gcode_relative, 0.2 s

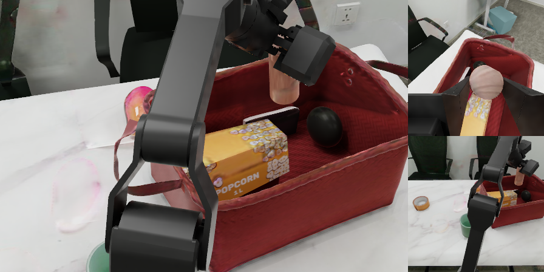R 346 -413 279, 17 -69 -70, -96 -26 2, 39. Camera -120 -7 720, 61 -37 -71, -52 -85 0

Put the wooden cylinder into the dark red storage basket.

G91 G1 X2.1 Y-21.5 Z-35.1 A2.2 B0.6 C-1.5 S0.0
